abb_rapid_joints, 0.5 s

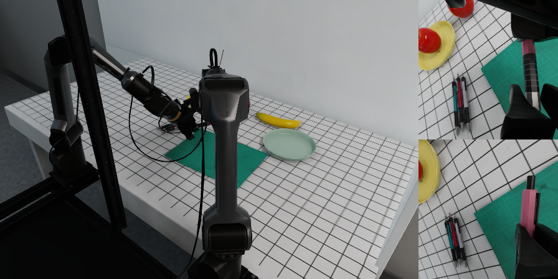R joints 42 114 -90 -5 42 75, 385 31 112, 43 27 -86, -41 -79 -45, 13. L joints -59 98 -54 64 47 -67, 318 69 111, 73 3 -68, -40 -79 -46, 27. Camera -351 -530 668, 64 51 -56, 63 -78 1
T_ROB_R: MoveAbsJ [42.0,114.1,-90.0,-5.4,41.6,75.3], vmax, fine, tool0;
T_ROB_R: g_MoveTo 13.1;
T_ROB_L: MoveAbsJ [-58.9,97.9,-53.7,63.9,47.1,-66.8], vmax, fine, tool0;
T_ROB_L: g_MoveTo 27.1;

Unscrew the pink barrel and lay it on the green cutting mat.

T_ROB_R: MoveAbsJ [42.0,114.0,-90.1,-5.3,41.7,75.2], vmax, fine, tool0;
T_ROB_R: g_MoveTo 0.0;
T_ROB_L: MoveAbsJ [-58.9,97.8,-53.7,64.5,46.6,-67.1], vmax, fine, tool0;
T_ROB_L: g_MoveTo 0.0;
